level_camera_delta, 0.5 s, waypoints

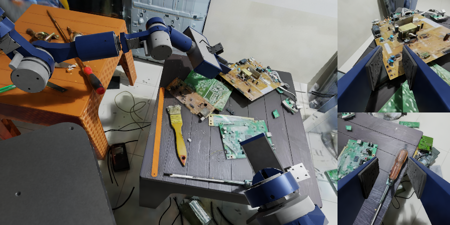R 280 461 137, 52 81 28, 32 11 -94, 42. L 235 515 535, 79 58 20, 24 1 -97, 28. Camera 567, 7 84 55, 100 -8 0

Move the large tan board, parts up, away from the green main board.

R500500500500500500499 L502510499501500500493
